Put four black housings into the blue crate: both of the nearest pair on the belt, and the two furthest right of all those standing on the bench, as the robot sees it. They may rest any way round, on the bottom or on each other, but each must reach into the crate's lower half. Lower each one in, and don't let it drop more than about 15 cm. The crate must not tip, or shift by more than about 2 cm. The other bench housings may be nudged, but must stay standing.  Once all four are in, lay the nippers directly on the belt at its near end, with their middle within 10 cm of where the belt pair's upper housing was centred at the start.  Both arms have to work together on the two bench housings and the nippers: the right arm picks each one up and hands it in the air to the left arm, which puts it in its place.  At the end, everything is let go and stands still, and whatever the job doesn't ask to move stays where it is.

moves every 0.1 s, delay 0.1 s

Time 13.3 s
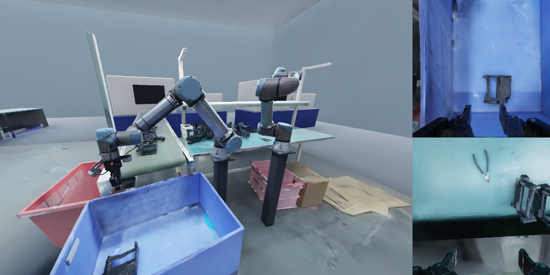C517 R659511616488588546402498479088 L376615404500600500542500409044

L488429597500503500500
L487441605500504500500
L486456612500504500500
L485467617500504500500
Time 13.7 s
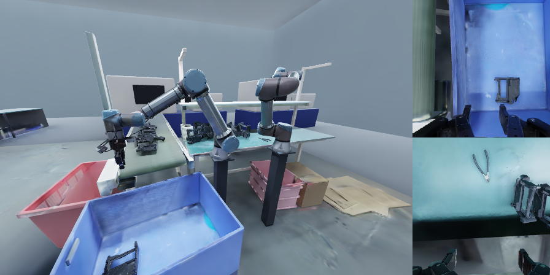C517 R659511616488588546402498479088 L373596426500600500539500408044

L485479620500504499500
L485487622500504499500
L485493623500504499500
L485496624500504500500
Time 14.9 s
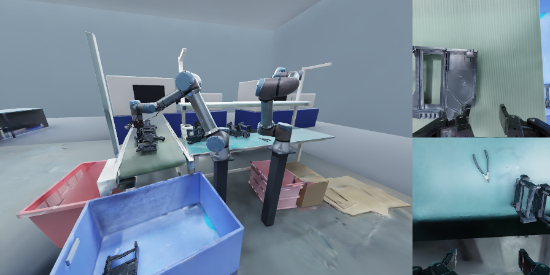C517 R659511616488588546402498479088 L362589513500600500530500405044

L483520600
L485521584
L490517558
L494512536
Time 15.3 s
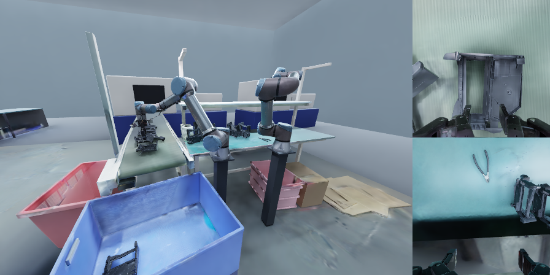C517 R659511616488588546402498479088 L357593538500600500529500404044

L497508520
L498505510
L499503504
hold
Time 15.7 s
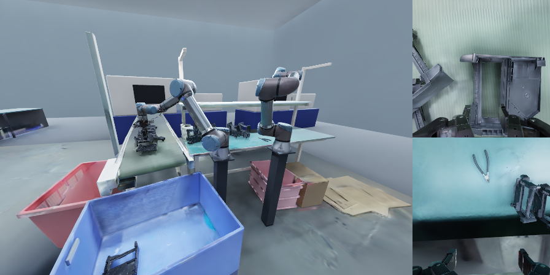C517 R659511616488588546402498479088 L356595545500600500529500404044

L500500498
L500499497
L500499497
L500499497
L500499497
L500499498
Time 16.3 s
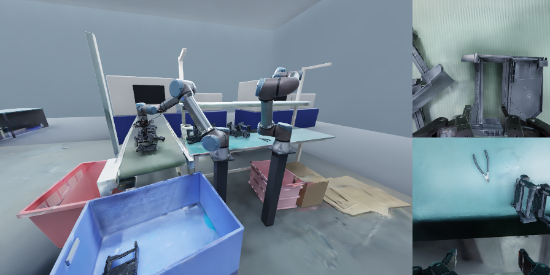C517 R659511616488588546402498479088 L356595545501600500529500404044

hold
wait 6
L507510506
L513520512
L518533516
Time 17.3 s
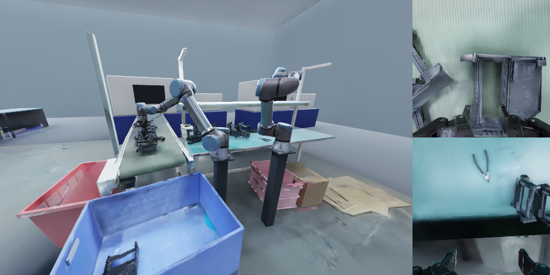C517 R659511616488588546402498479088 L356596545500600500529500404044

L521542518
L518546515
L515548511
L510546507
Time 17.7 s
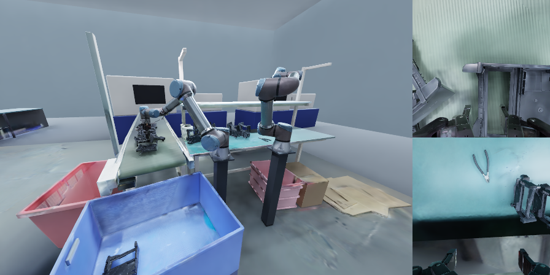C517 R659511616488588546402498479088 L361605549500600500529500404044

L507544504
L504533502
L503523501
L502514500
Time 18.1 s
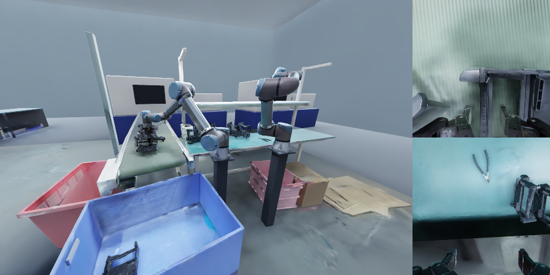C517 R659511616488588546402498479088 L362613550500600500529500404044

L501508500
L501505500500501500460
L501504500500501500460
L501503500500501500460
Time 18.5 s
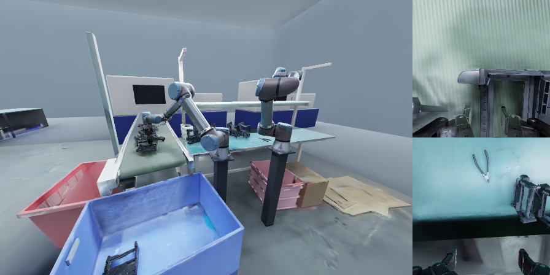C517 R659511616488588546402498479088 L362616550500600500529500404044

hold
L500501500500500500467
L500500500500500500481
L500500500500500500481
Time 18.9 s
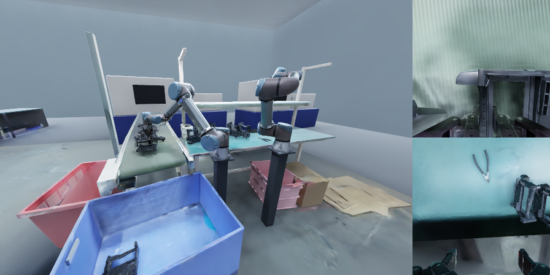C517 R659511616488588546402498479088 L363616550500600500529500404019

L500500500500500500481
L500485500
L500471500
L502445496
L502420492
L511415470
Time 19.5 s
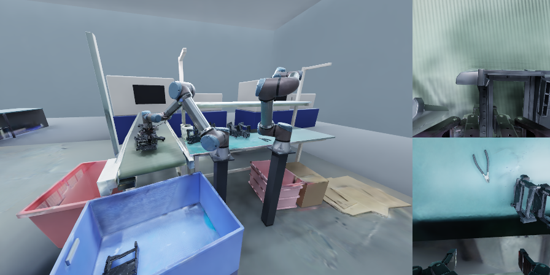C517 R659511616488588546402498479088 L363611550501600500528500404019

L519417449500498501490
L529438425
L537460408
L542479397
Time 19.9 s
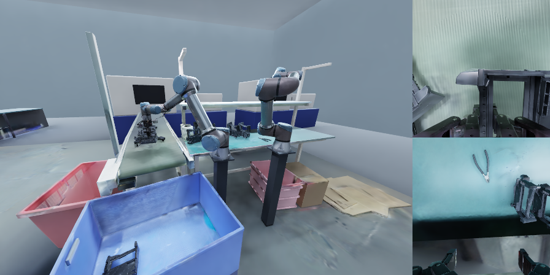C517 R659511616488588546402498479088 L367593540500600500529500404019

L545491392500498500490
L546497389
L547501388500497500490
L547502387
